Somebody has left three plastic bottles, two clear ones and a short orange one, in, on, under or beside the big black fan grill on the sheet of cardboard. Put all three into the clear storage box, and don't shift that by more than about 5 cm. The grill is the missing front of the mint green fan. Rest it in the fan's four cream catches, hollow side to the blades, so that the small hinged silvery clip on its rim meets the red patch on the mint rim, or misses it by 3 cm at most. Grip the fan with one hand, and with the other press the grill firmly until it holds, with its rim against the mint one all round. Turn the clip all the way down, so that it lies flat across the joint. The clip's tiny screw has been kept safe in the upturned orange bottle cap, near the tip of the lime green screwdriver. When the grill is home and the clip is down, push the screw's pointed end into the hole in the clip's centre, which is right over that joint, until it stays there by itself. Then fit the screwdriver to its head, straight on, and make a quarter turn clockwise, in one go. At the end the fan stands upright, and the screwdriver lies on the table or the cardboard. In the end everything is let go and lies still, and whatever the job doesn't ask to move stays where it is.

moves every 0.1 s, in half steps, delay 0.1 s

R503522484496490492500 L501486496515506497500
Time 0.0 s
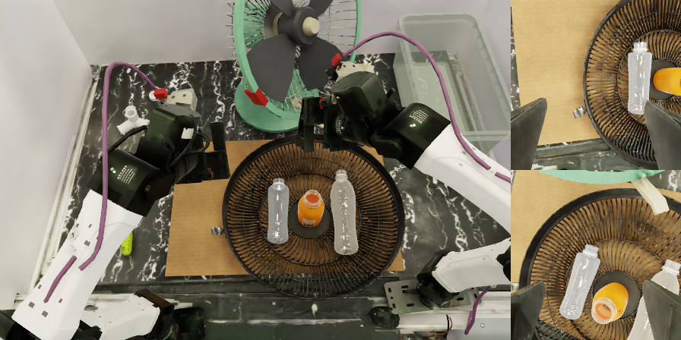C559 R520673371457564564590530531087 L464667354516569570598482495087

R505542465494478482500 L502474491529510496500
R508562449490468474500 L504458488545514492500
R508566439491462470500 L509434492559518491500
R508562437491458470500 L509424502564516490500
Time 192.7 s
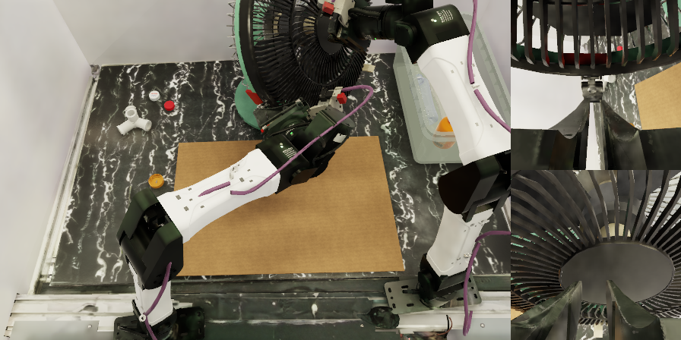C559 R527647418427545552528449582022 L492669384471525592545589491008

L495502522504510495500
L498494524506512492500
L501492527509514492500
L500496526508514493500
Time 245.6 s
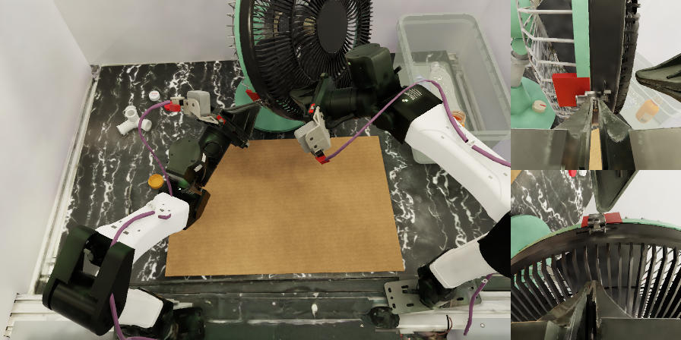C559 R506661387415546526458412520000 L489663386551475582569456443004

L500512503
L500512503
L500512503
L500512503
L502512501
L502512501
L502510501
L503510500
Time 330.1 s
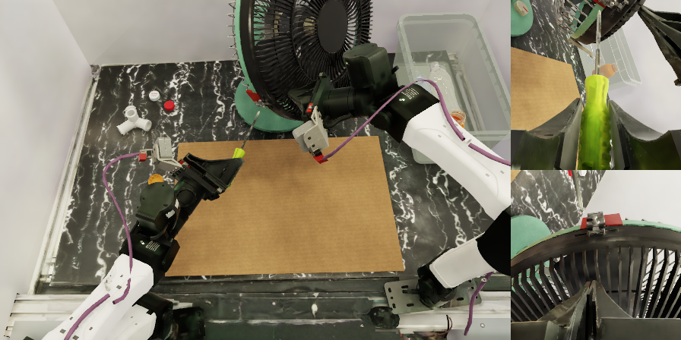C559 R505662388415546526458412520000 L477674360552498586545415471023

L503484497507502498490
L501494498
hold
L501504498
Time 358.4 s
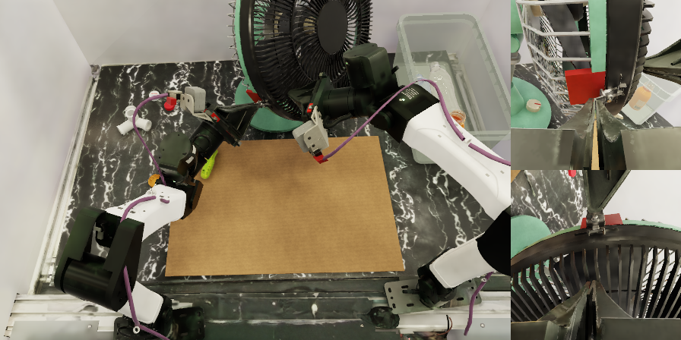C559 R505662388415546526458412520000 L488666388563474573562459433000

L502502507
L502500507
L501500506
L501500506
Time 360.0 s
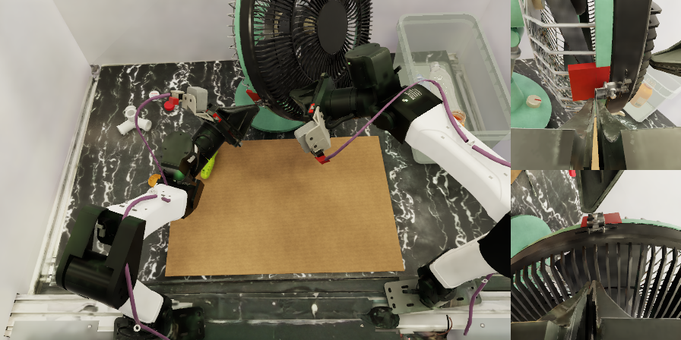C559 R508660386415546527458411520000 L486671387563478575562457435000

R544478468498496499540 L463494444510502498540
R533488472497494497540 L471492450508502496540
R526494477494494498540 L477500455505502497540
R522490479497494497513 L480502461504502498513
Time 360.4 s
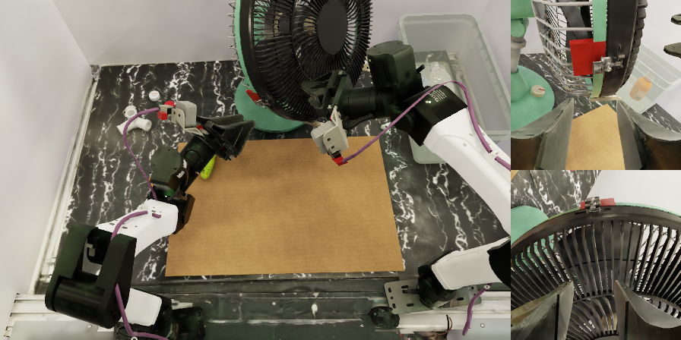C559 R514657384416547527458412521041 L482671381562476574563459434041

R519482480500494500509 L481498464504502498509
R518474478 L480498468
R518468481503496503500 L481500469
R517468483503496503500 L482502468
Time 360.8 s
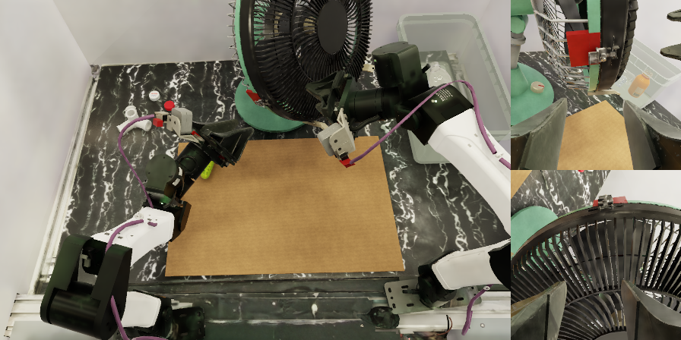C559 R517658382416549526456413523049 L481670378563475574563460433050

R514470486503496503500 L484504472
R510474488503496503500 L488506477
R504478488503496503500 L489504481
R503478490505496504500 L491504485
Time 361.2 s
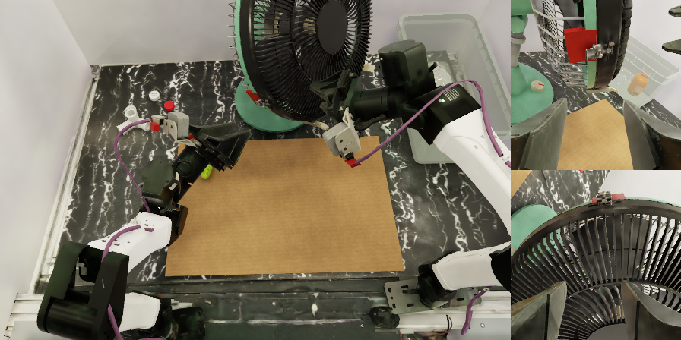C559 R518657381417549525456413523049 L480670376563475574562460433050

R503476490505496504500 L491504485
R502478491505496504500 L491504485
R502484494 L493502487
R500494497 L496496492
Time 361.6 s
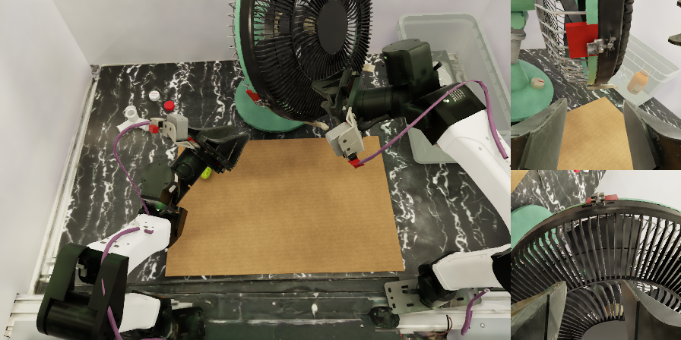C559 R518653380415546525458412520049 L479671375563475574562459433050

R500504500 L498494496
R500506503
R500504503
R500504503
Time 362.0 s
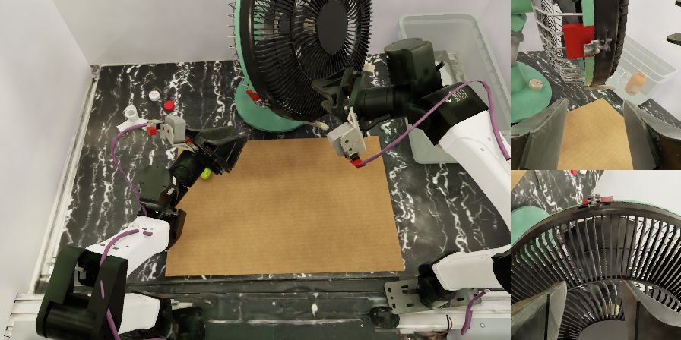C559 R519653380415546525458412520049 L479670374563474573561459432050

R500504503
R499504502
R499504502
R499504502
R500504503
R499504502
R499504502
R499504502
R499504502
R500504503
R500504503
R499504502
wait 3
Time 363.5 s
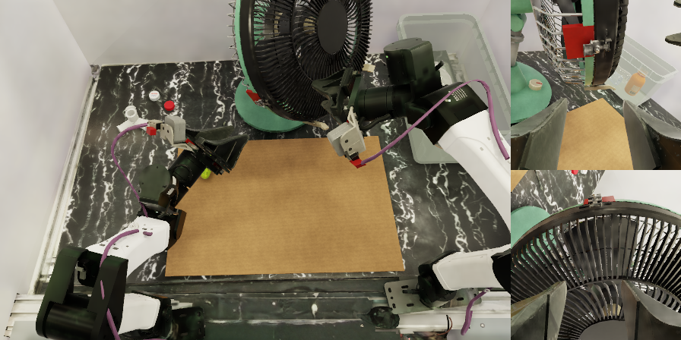C559 R518654380415547525457412520049 L479670374563474573561459432050

hold
hold
hold
hold
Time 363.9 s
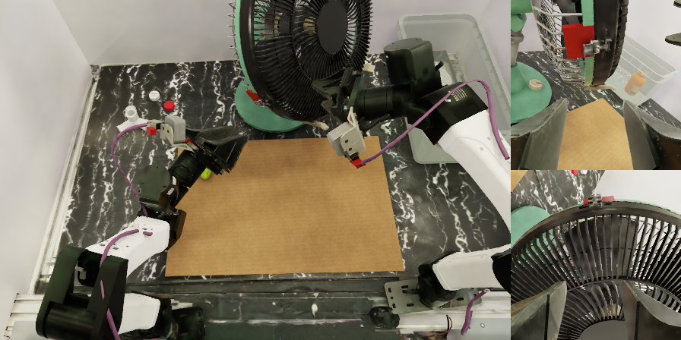C559 R518654380415547525457412520049 L479670374563474573561459432050

hold
hold
hold
hold
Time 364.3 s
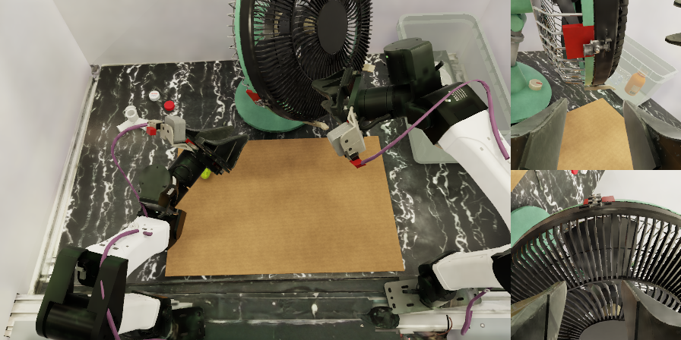C559 R518653380415547525457412520049 L479670374563474573561459432050

hold
hold
hold
hold
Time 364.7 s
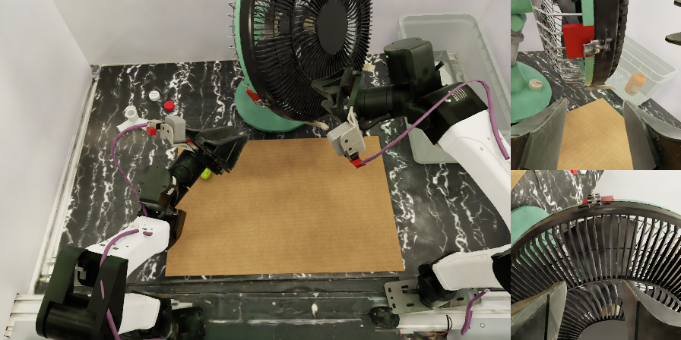C559 R518653380415546525458412520049 L479670374563474573561459432050

done
